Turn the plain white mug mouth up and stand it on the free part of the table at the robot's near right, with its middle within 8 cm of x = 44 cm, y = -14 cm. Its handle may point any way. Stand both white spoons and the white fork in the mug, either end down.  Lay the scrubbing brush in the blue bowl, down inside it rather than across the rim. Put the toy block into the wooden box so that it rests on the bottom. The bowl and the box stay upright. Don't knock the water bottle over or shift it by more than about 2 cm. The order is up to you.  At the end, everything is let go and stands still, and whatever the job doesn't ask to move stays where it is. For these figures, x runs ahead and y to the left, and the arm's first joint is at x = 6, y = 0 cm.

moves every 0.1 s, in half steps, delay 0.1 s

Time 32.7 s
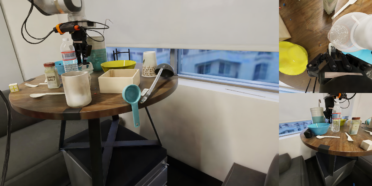C521 R423540471497600491411502546034e395453362

R493510514
R492506516
R492506516
R494506517505500504466
R493506514503500503466
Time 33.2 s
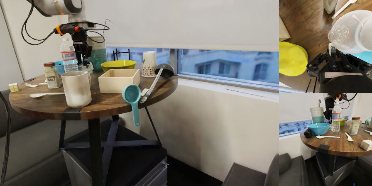C521 R423541471497600491411502546033e395453362

R492506510503500503469
R495504509501500503479
R495504507501500503484
R496504505501500503484
R496504505499500502484
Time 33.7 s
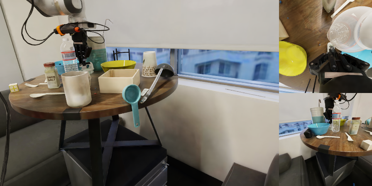C521 R423541472497600492411501546016e395454362

R497504503
R497504503
R499504504
R499504502
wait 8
R501482503
R504460506
R506428507499502502490
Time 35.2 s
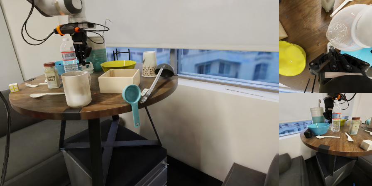C521 R422541473496600493411500546016e395454363

R510398502498504499490
R504376500498506499490
R496368500499508497490
R464394504497512497490
R440424508497514497490
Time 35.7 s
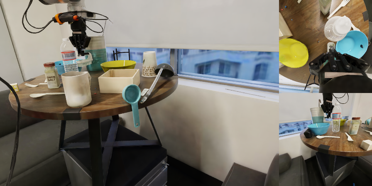C521 R421527476495600494412498548016e395454364

R431448507497512497490
R424464510496512499490
R426472511496514499490
R424476515496514499490
R427494520497514497490
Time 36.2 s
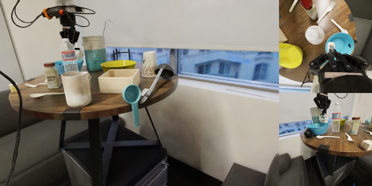C521 R406522481494600494416498555016e391454367

R430510521496514499490
R448516519499512497490
R476532514499508497490
R499540508501506496490
R512544502502504494490
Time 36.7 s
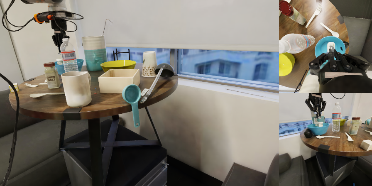C521 R392528485492599492420498560016e388456371

R517532495502502494490
R518524492501502492490
R519514490501502492490
R519510490502502490490
R519508490502502490490
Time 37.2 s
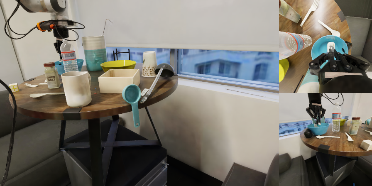C521 R392537486491599492420497560016e390458372

R519504490502500490490
R521502491502500490490
R521502491502500490490
R521506491503500491490
R521510491503500491490
R521510489502500490490
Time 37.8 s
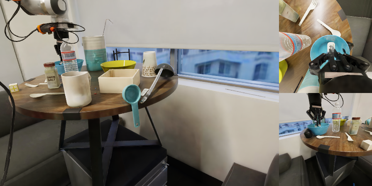C521 R391539486491599492421497561016e390458372

R522508487502500490490
R522508487502500490519
R522508487502500490519
R522508487502500490519
R520502486501500492510
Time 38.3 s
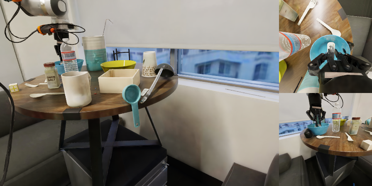C521 R391540487491599493421497561025e390458372

R517490487501500492500
R512484490
R508482490
R501486492
R498492493
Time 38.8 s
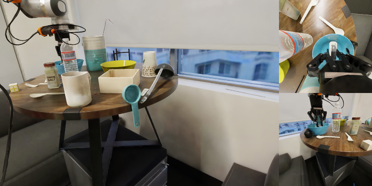C521 R394541486495600493420500561035e390457371

R497498497
hold
R499504502
R499504502
R500502504
